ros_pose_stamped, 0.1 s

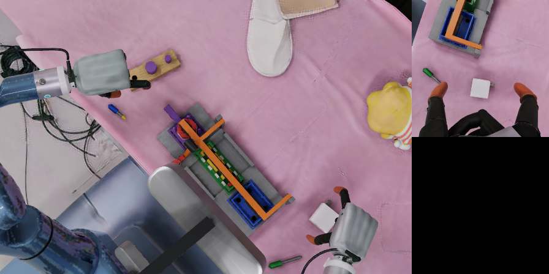R 423 -161 139, -2 31 -95, 95 30 8, 104, tips 30 70 137, 23 165 137, 4 69 73, -14 77 67, -33 79 67. L 295 312 171, 27 -27 -93, 78 -50 37, 53, tips -17 86 127, -3 132 151, 7 71 81, 25 77 72, 45 80 77. Camera 223 -9 1374, 10 11 -99, 74 -67 0
right_pose: {position: {x: 0.4229, y: -0.1608, z: 0.1394}, orientation: {x: -0.578, y: -0.800, z: -0.122, w: 0.102}}
right_gripper: {position: 0.1040}
right_thumb: {thumb_x: 0.0299, thumb_y: 0.0696, thumb_z: 0.1374}
right_index: {index_x: 0.0226, index_y: 0.1650, index_z: 0.1372}
right_middle: {middle_x: 0.0036, middle_y: 0.0691, middle_z: 0.0734}
right_ring: {ring_x: -0.0136, ring_y: 0.0773, ring_z: 0.0675}
right_little: {little_x: -0.0325, little_y: 0.0794, little_z: 0.0673}
left_pose: {position: {x: 0.2951, y: 0.3123, z: 0.1711}, orientation: {x: 0.865, y: 0.463, z: 0.057, w: 0.184}}
left_gripper: {position: 0.0527}
left_thumb: {thumb_x: -0.0170, thumb_y: 0.0864, thumb_z: 0.1271}
left_index: {index_x: -0.0031, index_y: 0.1322, index_z: 0.1514}
left_middle: {middle_x: 0.0070, middle_y: 0.0713, middle_z: 0.0806}
left_ring: {ring_x: 0.0247, ring_y: 0.0768, ring_z: 0.0716}
left_little: {little_x: 0.0451, little_y: 0.0796, little_z: 0.0772}

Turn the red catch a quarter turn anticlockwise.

right_pose: {position: {x: 0.4228, y: -0.1669, z: 0.1383}, orientation: {x: -0.579, y: -0.800, z: -0.120, w: 0.099}}
right_gripper: {position: 0.1034}
left_pose: {position: {x: 0.2872, y: 0.2840, z: 0.1609}, orientation: {x: 0.900, y: 0.400, z: 0.061, w: 0.164}}
left_gripper: {position: 0.0503}
